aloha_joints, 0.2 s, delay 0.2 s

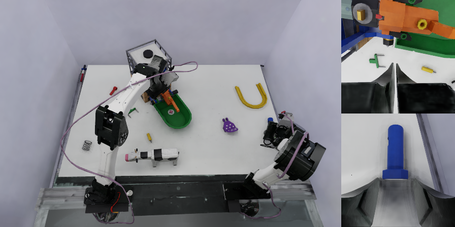R joints -43 91 26 24 -22 -19, 286 -500 19, 78 -20 -59, -25 -97 1, 56. L joints -28 122 119 -65 1 24, 424 102 158, 33 -19 -92, -76 -63 -14, 0. Camera -169 60 981, 52 -3 -86, -3 -100 2
[-0.496, 2.137, 2.085, -1.133, 0.016, 0.427, 0.00, -0.746, 1.595, 0.457, 0.418, -0.382, -0.329, 0.60]

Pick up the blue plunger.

[-0.496, 2.137, 2.085, -1.133, 0.016, 0.427, 0.00, -0.714, 1.647, 0.501, 0.452, -0.364, -0.297, 0.61]
